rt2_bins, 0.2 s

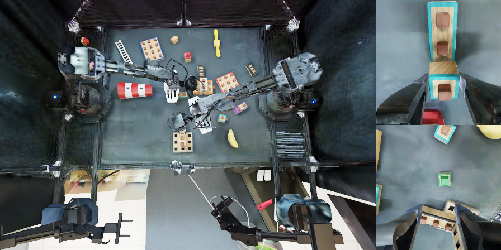R -116 -64 124, 0 1 -100, -94 -34 0, 47. L 38 65 42, 1 1 -100, -100 -3 -1, 30. Camera -310 -5 1035, 19 -1 -98, -1 -100 1

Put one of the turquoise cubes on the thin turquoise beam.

0 128 128 128 128 128 128 65 128 128 125 126 128 128 179
